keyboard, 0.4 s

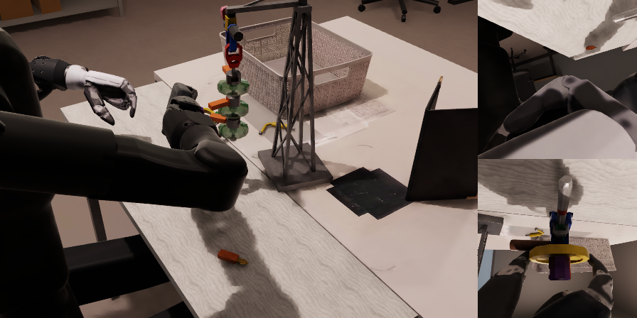R -95 597 997, 55 57 61, -74 -1 68, 73, tips 6 77 173, 7 165 178, -12 101 122, -23 102 121, -37 101 123. L -258 562 951, 30 33 -90, 94 -25 22, 35, tips 29 106 163, 31 164 168, 30 111 106, 50 114 101, 65 118 97. Camera 683, -1 58 82, 100 1 0

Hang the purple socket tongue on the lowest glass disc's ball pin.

R> a25 f2 s26 k1 q16 l2 x15 L> z6
